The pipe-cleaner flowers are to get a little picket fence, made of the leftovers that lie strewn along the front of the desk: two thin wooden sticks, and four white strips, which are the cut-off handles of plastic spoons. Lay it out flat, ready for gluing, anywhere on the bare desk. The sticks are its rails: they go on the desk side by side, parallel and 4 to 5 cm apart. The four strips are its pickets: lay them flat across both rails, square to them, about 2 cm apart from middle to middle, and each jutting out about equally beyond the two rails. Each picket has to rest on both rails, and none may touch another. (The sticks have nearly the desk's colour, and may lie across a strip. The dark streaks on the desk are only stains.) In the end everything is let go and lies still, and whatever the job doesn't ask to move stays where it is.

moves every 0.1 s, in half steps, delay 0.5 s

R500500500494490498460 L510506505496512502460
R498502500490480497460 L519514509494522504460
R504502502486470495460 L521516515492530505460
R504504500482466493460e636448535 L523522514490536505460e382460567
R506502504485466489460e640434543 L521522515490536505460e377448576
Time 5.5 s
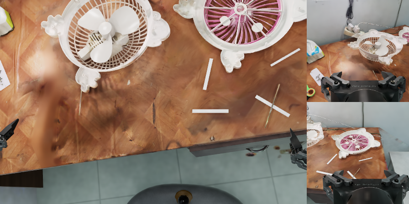C569 R539673287483560578598502520102e527631144 L370671299526557578595500468102e358624152

R504508500483464489468 L519528509487536509468
R502508502485464491483 L521524509487536509483
R504508504487464489494 L519520513489536509494
R501508508487464487500e595432574 L517522513491538509500e424448599
R501508510487464487500e591426582 L517522513493538510500e431440604
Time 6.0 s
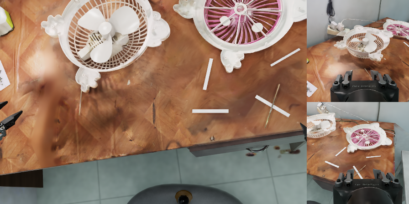C569 R538674287467570564590502544034e549624151 L376675302543564564582500443034e339619165

R497520514489462487500 L515524509491536511500
R493526522489464487500 L516522507491536511500
R488532529489464487500 L515518511493536512500
R484534535493462488500 L513520511495536512500
R485542539493462486500 L511518509495536512500
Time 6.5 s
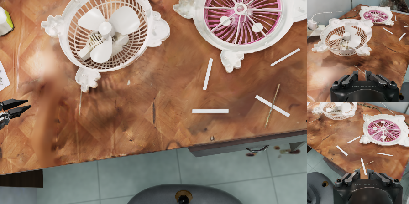C569 R537675288457580541570501571018e574608169 L382680305556573540558500419017e318608189

R485548541493462484500e527382676 L512520507495536514500
R487552541493462482500 L509518509497538514500
R486558535493462484500 L507518508499538514500
R488558533495462484500 L505520508499536514500
R490556533495464484500 L508520506499536514500
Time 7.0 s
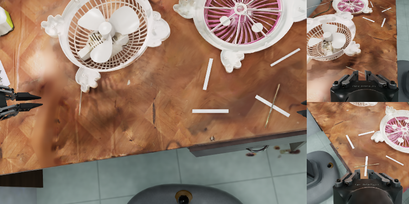C569 R532683296455587520542501591018e589590200 L387685307558580516528500404017e309591218

R490546529497462486500 L507518508501536514500
R492540526499462486500 L508516506501536512500
R495532518501462486500 L508514505501538512500
R495524514503462488500 L508514506503538514500
R497514508503464488500 L509512509505536512500
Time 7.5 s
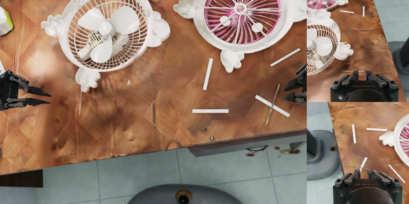C569 R527696306464593503509501600018e587571239 L391689309550587497493500400017e314572247

R500508502503464488500 L510512505505536510500
R500504498503462488500 L508512505505538510500
R502502498503462488500 L508512505505538510500
R500498500505462490500 L506510504507536510500
R500498498505462490500 L506510502507536510500
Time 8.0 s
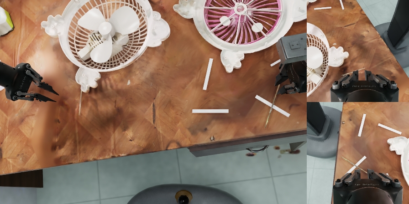C569 R526703310476597494475500597018e577568259 L393692311536592484460500408017e324564266

R498500498505462492500 L510508501507538508500
R496500498506462492500e489494509 L510508501507538508500
R500500498506462492500e494494506 L508508501510538507500
R494498498506462494500 L508508501510538507500e517500515
R496498500508462495500 L508506499510538507500
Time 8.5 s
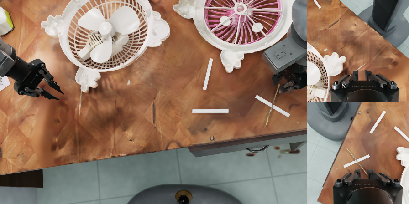C569 R527703310488599492443500582018e572565266 L394695312520596481432500427017e333561277

R498498496508462497500 L510506497510538505500
R498500496506462496500 L508504497510538503500
R498500496506462496500 L506504496510538503500
R498498496504478498500 L504502496512536503500
R498498494 L504502494512536503500
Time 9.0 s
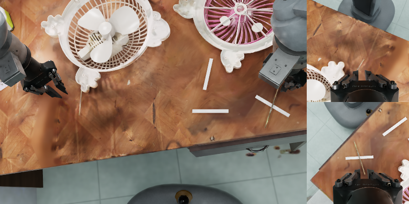C569 R527703311498600496418500557018e569563269 L395697314506599485411499455017e339559282

L504500494510538501500
L504500494510538501500
L502500494506520500500
L503500492
hold
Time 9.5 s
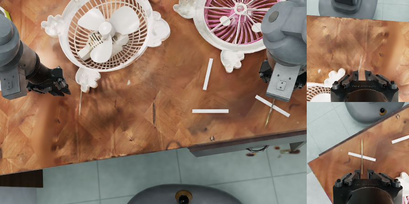C569 R527703310500600501407500536018e568561269 L397698315500600496401499487017e342558283

hold
hold
R500516496 L499510492
R499532490 L499520482
R499542486 L498546474
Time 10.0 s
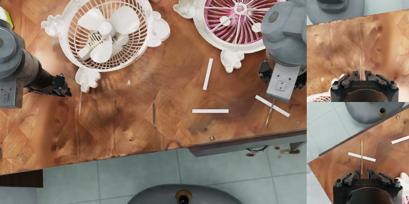C569 R527703310500600501407500536018e568561269 L397698314499600500400499503017e342558284

R499540490 L500566474
R500526496 L497550482
R500524498 L499532492
R500530500 L500530500
R500526498 L500534496
R500518500 L500532500
R500510504 L500524502
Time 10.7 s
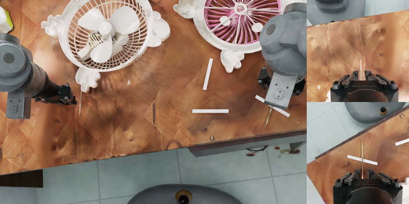C569 R526711308500600501407500536018e567565271 L397709309499600500400499503017e343562286

R498508502 L502516502
R498506502500498500483 L502510502
R498506500500498500483 L502508500
R498502498500500500491 L502506500500502500483
L502506500500502500483
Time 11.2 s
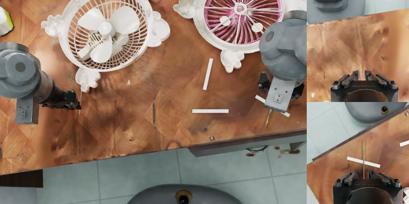C569 R527716308500600500407500536018e566568273 L397716309499600500400499503017e345567289

R498496498 L498504500500500500492
R498490498
R498476500500502500500 L500498500
R496468500500506500500 L500492498
R490462499500512500500 L504490494
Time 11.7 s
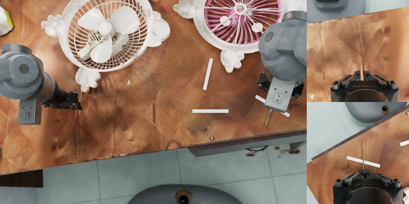C569 R527716308500600501407500536001e566568273 L397717309500600500400500504001e345568289

R486460501500518500500 L509492489
R488474503500512500500 L507494490
R494490504 L508484493
L510478495
L510482495
